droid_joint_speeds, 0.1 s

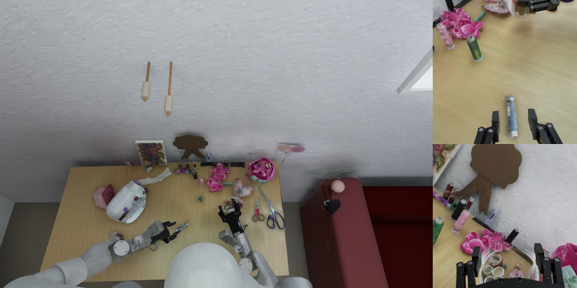R joints -29 11 -22 -98 -37 -17 -19, 379 -73 119, 95 31 4, 23 -79 57, 66. L joints -58 74 119 -105 -48 -23 -7, 301 167 67, 42 -75 -51, -88 -48 -1, 36. Camera 43 -19 1314, 48 -1 -88, -5 -100 -1

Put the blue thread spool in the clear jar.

[0.00, 0.00, 0.00, 0.00, 0.00, 0.00, 0.00, 0.37, 0.10, -0.06, 0.00, 0.18, -0.01, -0.24, -0.05, 0.48]
